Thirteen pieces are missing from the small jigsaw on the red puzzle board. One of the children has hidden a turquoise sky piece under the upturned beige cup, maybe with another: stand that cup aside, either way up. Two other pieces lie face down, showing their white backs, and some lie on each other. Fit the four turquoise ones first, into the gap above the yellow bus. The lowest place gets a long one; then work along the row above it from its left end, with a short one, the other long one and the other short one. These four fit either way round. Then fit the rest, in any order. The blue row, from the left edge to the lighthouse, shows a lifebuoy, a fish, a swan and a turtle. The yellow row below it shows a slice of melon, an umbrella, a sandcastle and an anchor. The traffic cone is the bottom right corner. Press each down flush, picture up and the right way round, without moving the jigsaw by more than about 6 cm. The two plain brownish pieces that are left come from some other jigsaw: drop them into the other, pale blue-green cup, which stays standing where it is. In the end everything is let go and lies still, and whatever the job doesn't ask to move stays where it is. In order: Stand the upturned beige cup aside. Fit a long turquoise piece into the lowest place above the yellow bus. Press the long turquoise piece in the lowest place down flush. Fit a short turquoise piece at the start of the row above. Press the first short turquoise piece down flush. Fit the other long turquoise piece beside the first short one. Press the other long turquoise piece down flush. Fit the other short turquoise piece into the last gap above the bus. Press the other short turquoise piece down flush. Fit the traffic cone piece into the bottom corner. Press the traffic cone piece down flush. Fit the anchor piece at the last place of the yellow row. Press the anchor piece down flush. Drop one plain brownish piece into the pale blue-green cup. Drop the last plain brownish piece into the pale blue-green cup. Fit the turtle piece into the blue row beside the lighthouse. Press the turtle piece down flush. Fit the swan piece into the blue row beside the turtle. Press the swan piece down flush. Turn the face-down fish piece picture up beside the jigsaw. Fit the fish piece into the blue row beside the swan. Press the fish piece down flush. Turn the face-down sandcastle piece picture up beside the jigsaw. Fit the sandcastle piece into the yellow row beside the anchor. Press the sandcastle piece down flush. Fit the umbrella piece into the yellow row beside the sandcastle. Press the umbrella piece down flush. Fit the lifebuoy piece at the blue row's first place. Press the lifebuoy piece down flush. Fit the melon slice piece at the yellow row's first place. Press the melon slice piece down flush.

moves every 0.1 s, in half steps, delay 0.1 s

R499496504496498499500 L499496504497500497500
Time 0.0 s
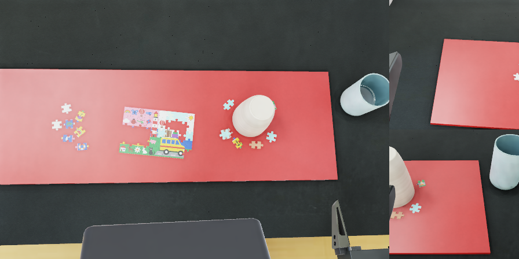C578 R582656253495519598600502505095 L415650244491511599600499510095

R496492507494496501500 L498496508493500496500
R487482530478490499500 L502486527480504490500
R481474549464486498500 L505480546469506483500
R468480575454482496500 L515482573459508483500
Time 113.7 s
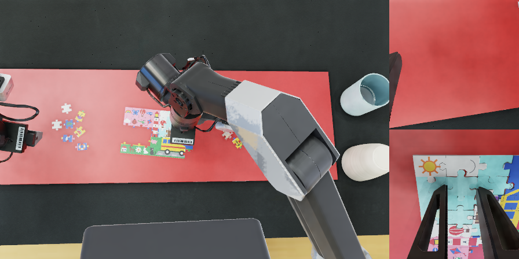C578 R511709293499600501492501400023 L429694286505596527599499484095

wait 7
R500502500
R500502498
hold
hold
hold
hold
hold
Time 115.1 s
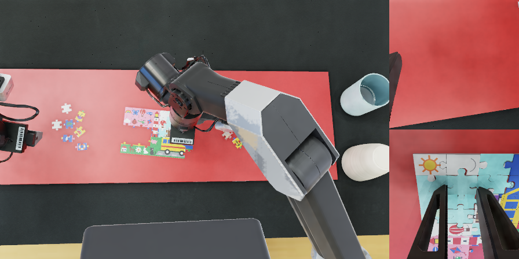C578 R510709293499600501492501400023 L429694286505596527599499484095

R500502500
hold
hold
hold
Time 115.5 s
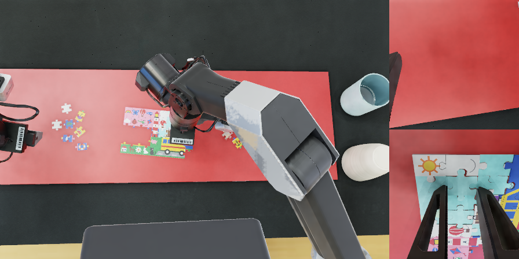C578 R510709293499600501492501400023 L429694286505596527599499484095

hold
R500500500500500500495
R500500500500500500495
R500500500500500500495
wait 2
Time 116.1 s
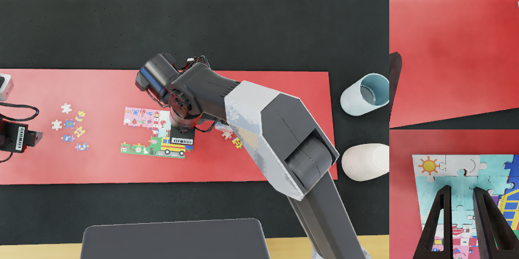C578 R510709293499600501492501400018 L429694286505596527599499484095

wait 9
R500496502
R499492504
R499488504502500502500
R497488505
R499492506
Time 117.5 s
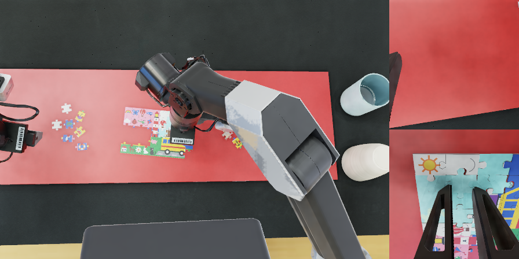C578 R510709293499600501492501400017 L429694286505596527599499484095

R499494504
R500494502
R499496504
R499494504
R499496504
hold
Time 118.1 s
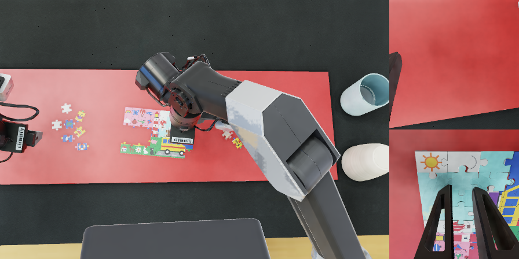C578 R510708293499600501492501400017 L429694286505596527599499484095

hold
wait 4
R506498501502500500488
R513500505502500500488
R512508501498500498500
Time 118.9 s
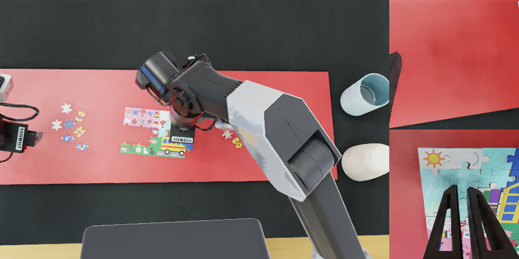C578 R510708294498600502493502400006 L429694286505596527599499484095

R509518496495500497500
R506520491495500497500
R506522493
R503516495
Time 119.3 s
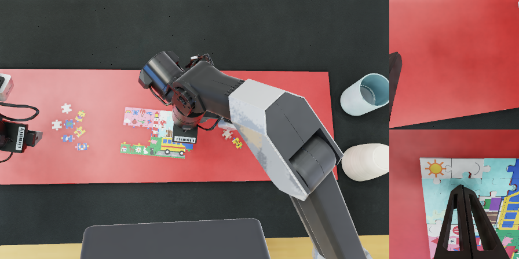C578 R512709294499600501493501400001 L429694286505596527599499484095

R503512495
R503508497
R502504498
R502504498
R502506498
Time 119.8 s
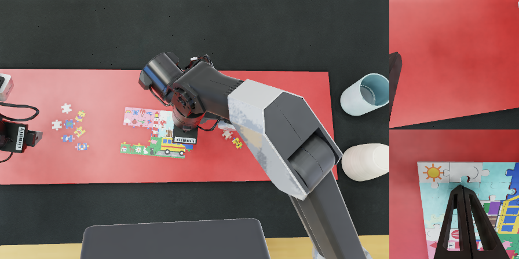C578 R512709293500600501493501400001 L429694286505596527599499484095

R500506498
R502506498
R500506498
hold
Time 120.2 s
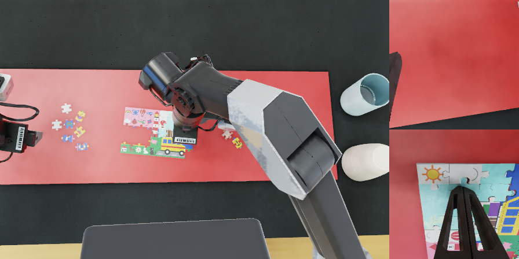C578 R512710293500600501493501400001 L429694286505596527599499484095

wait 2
R500494502502500500500
R499486506503500503500
R496464511507502506500
R494444519510502508500
R504454517509498508500
R516474514505496505500
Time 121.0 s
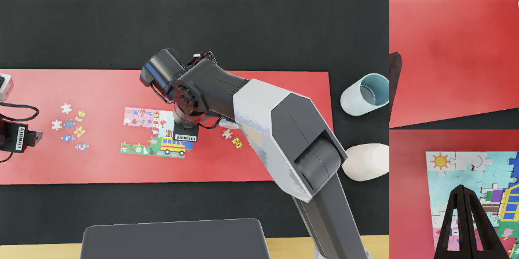C578 R511705295497600504493503400001 L429694286505596527599499484095

R560492515500488500500
R595496516498478498500
R622494524499476496500
R627490527499476496500
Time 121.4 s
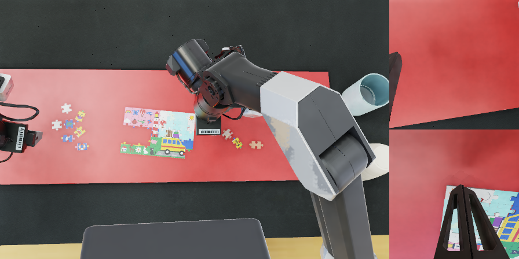C578 R524704298497600503506503400001 L429694286505596527599499484095

R630492526497476495500
R630494524497476495500
R614498520499478496500
R598500519501482496500
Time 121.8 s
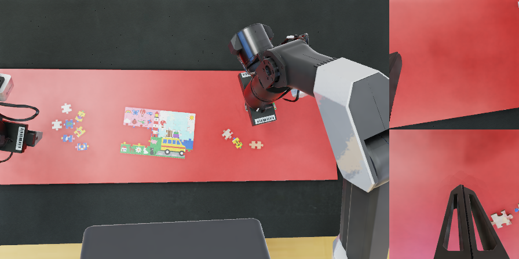C578 R548704303500600499527499404001 L429694286505596527599499484095

R557510510500492498500
R525520505
R504518499
R501514496
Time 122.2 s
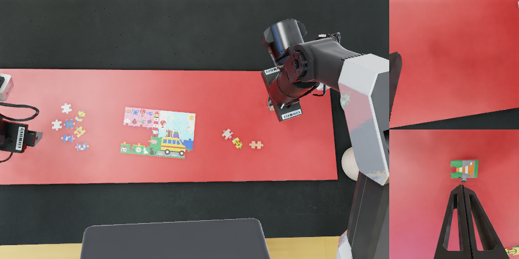C578 R558706305501600500532500405001 L429694286505596527599499484095

R501506496
hold
hold
hold
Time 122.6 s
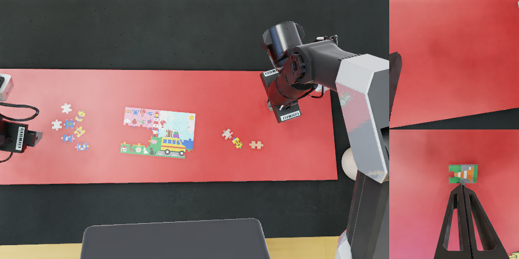C578 R558707305501600500532499405001 L429694286505596527599499484095

hold
R504504499502498500526
R507508497500500500526
R507514497500502500515
